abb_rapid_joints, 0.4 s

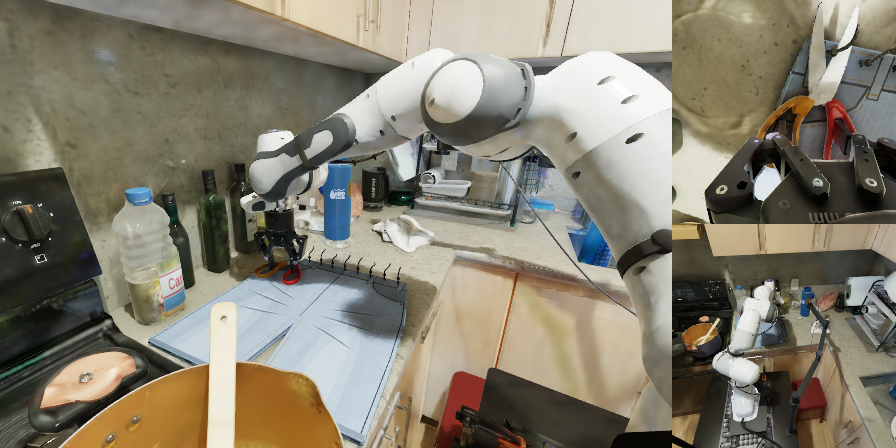R joints -31 46 19 -76 -17 120 -114, 706 -219 29, 0 -1 -100, -97 -25 0, 56. Camera 201 372 432, 47 -81 -34, -86 -51 1
MoveAbsJ [-30.9,46.0,19.2,-76.3,-17.1,119.9,-113.7], vmax, fine, tool0;
g_MoveTo 56.4;

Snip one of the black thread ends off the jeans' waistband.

MoveAbsJ [-31.0,46.8,19.4,-75.5,-16.7,119.6,-114.1], vmax, fine, tool0;
g_MoveTo 72.1;
